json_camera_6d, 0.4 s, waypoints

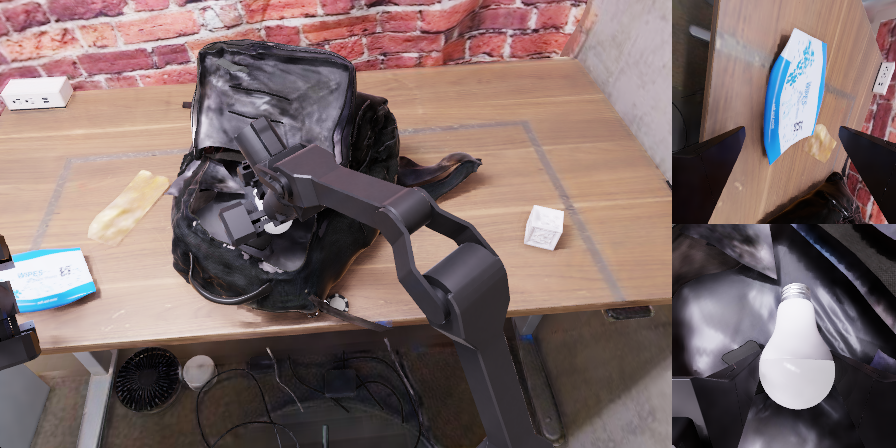R -106 -13 857, -25 19 95, 87 -39 31, 55. L -493 111 778, -20 2 98, -29 -96 -4, 86. Camera 739, -2 -65 -76
{"right": {"position": [-0.106, -0.013, 0.857], "rotation": [-0.430, -0.901, 0.062, 0.867, -0.393, 0.308], "gripper": 0.055}, "left": {"position": [-0.493, 0.111, 0.778], "rotation": [-0.936, 0.289, -0.201, -0.287, -0.957, -0.041], "gripper": 0.086}}

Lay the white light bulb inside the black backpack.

{"right": {"position": [-0.105, -0.008, 0.865], "rotation": [-0.434, -0.898, 0.064, 0.865, -0.396, 0.309], "gripper": 0.050}, "left": {"position": [-0.493, 0.111, 0.778], "rotation": [-0.936, 0.289, -0.201, -0.286, -0.957, -0.043], "gripper": 0.086}}
